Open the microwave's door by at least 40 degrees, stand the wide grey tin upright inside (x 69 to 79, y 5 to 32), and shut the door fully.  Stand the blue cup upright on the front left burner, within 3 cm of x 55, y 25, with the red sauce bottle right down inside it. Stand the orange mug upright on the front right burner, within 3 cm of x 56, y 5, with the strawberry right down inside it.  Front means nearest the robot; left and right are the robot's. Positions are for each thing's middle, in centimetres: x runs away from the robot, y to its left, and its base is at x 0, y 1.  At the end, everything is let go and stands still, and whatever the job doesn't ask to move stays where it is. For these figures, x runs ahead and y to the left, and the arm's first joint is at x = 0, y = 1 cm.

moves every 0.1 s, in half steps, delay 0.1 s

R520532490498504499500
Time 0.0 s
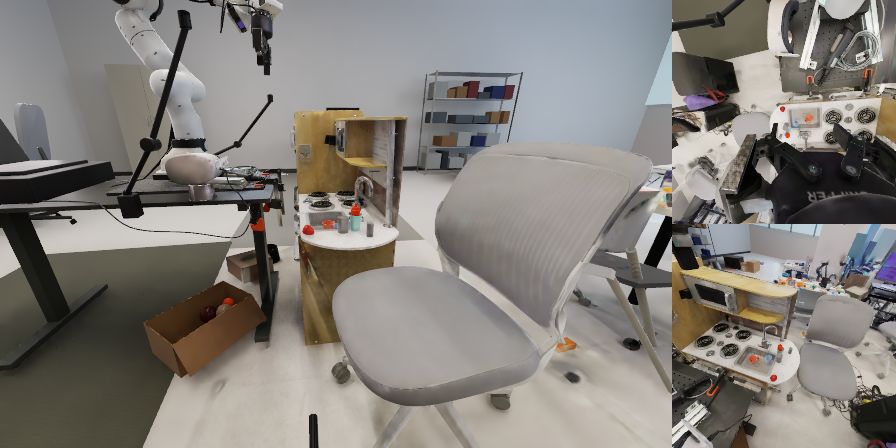C521 R436459520498599483497517599088e319389548

R539564479496508498500
R554608466495512496495
R557640454494518495495
R556660447494520495493
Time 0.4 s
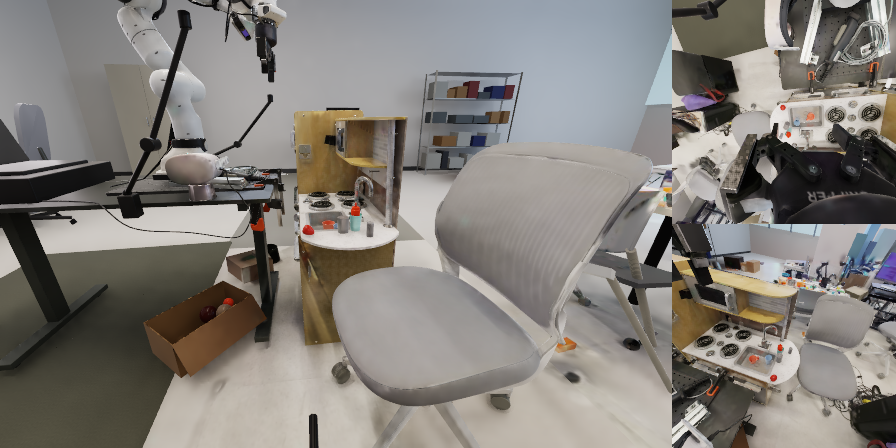C521 R440465519499599483499517599087e322388548

R553666445494522495500
R553666445494522495495
R555664444494522495500
R555664444496520494495
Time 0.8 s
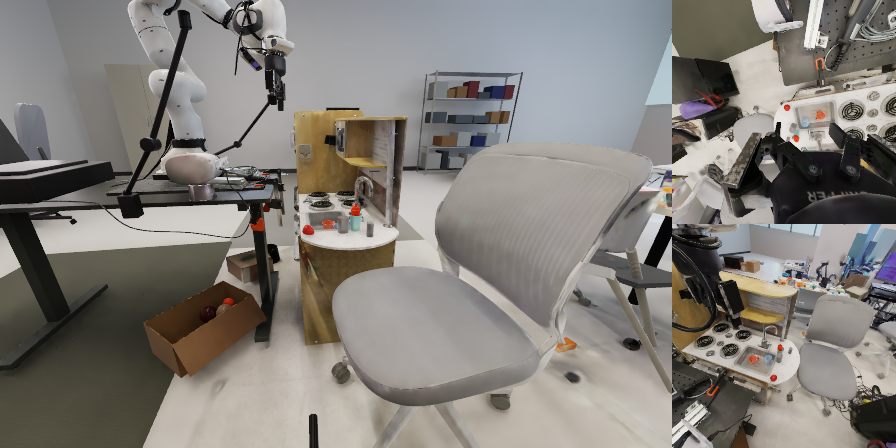C521 R448492512500598481510519598078e339385546

R556664443498520495500
R557666441498520495495
R558666439500520496500
R561666436501518494500
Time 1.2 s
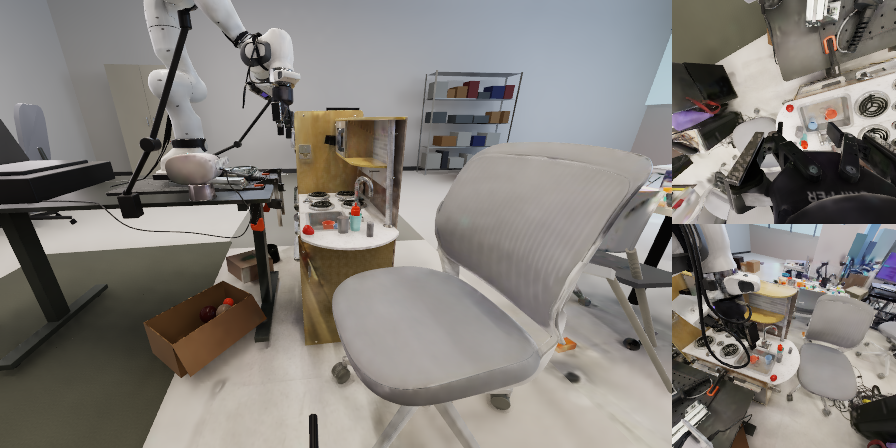C521 R454513506500598481518519597074e357386543

R567666434503516495500
R568668432503516493500
R568670432506516492500
R568670432511516492495
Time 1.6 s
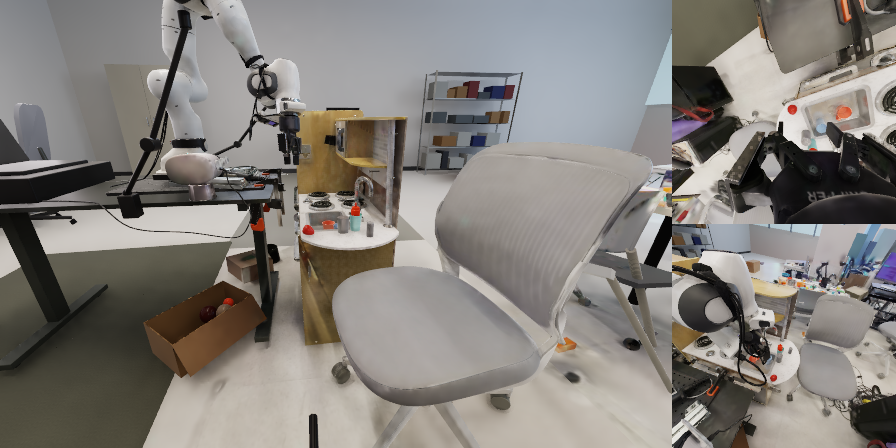C521 R460537499501598483525516595072e380393537

R568672432513514491495
R568668432516510490500
R567664434519508489500
R552636447516506490500
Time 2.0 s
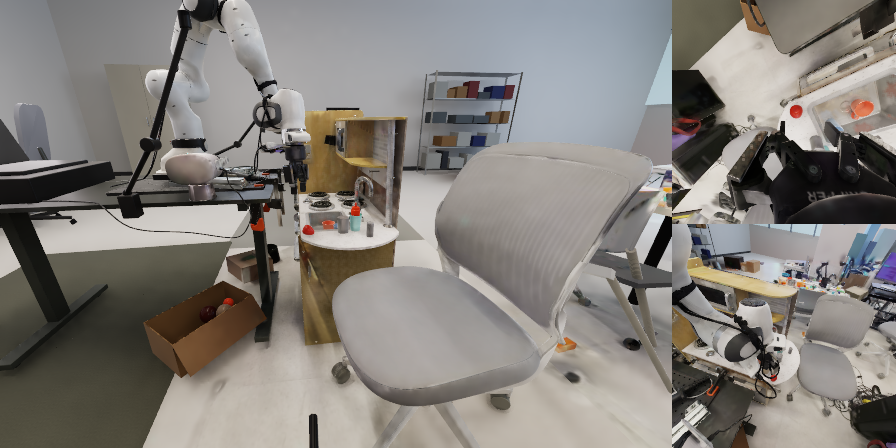C521 R467564489504599489534509594067e400411525

R537610460516504490500
R526566477511502492500
R523530489506500492500
R522504495503500495500
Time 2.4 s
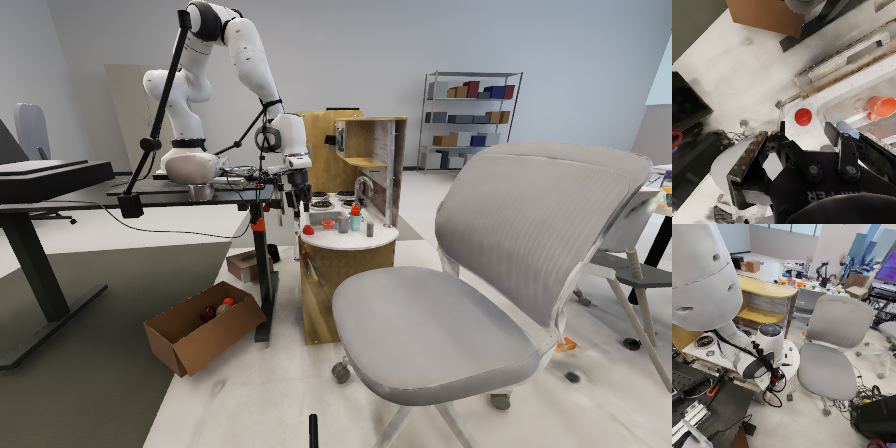C521 R470580484506600496536502593067e406425514

R521494499
R516492499
R511494496
R506496496
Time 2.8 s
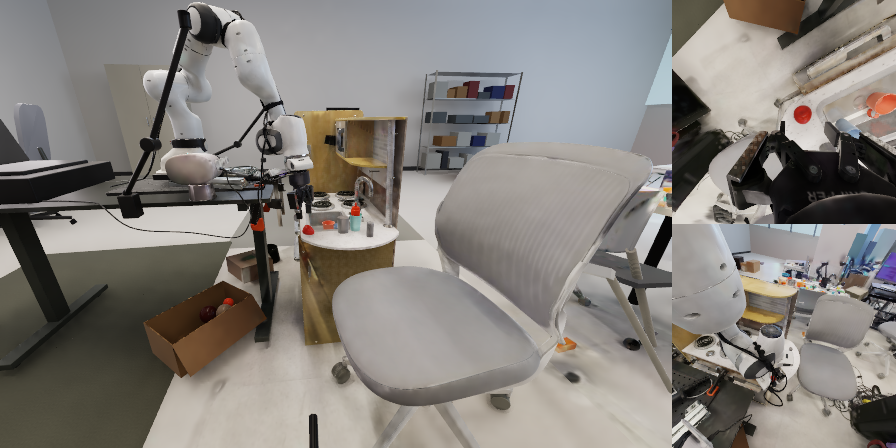C521 R472582484508600496537500593067e407426513

R502498496
hold
hold
hold
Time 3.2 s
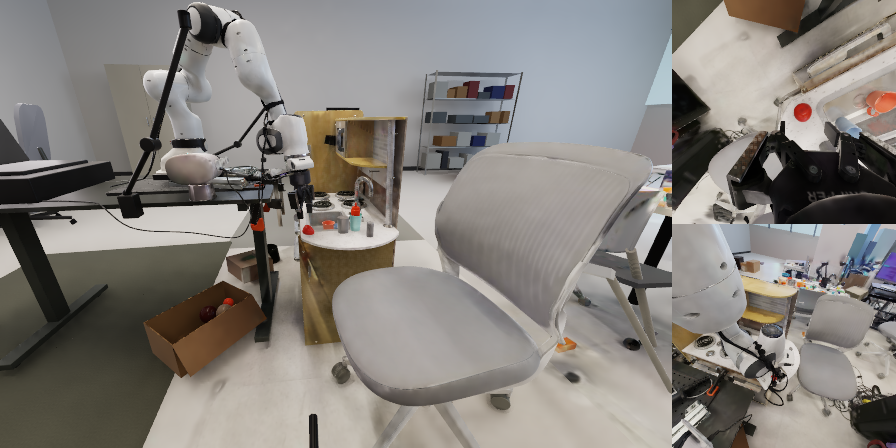C521 R473581483508600497536500593067e407426513

hold
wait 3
R514524502
R529550500
R529574500
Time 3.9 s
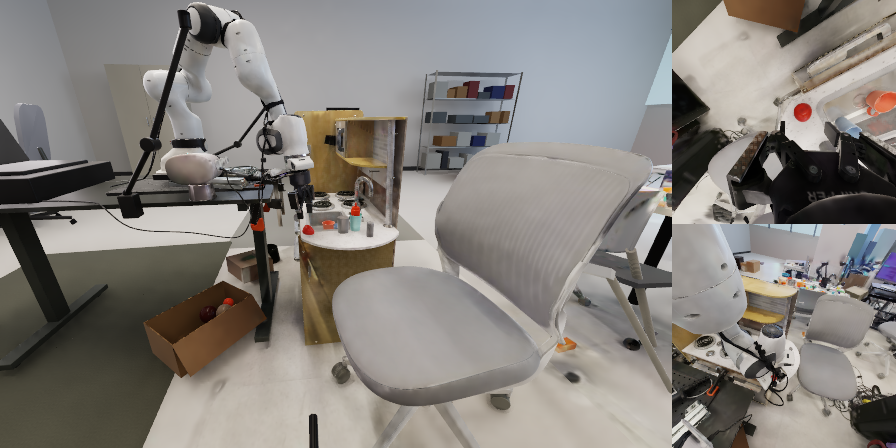C521 R473581483508600497536500593067e406427512

R522590500
R516584499
R514570498
R504544500
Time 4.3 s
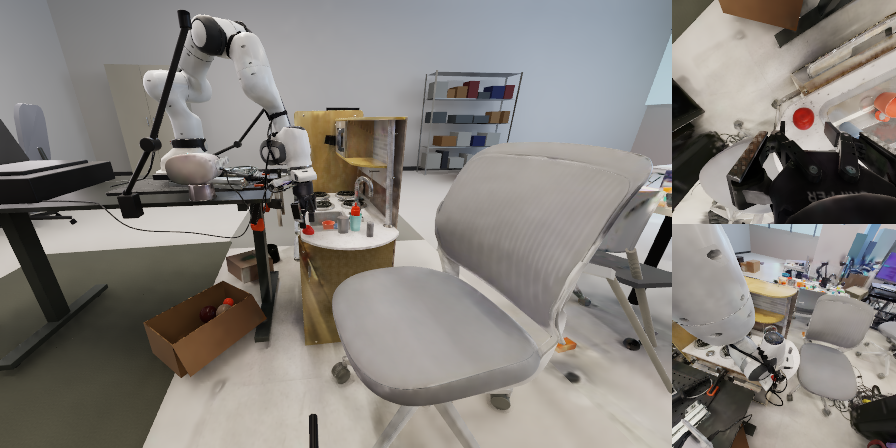C521 R474592484507600498536499593067e410435511

R495524502
R495510502
R496502500
hold
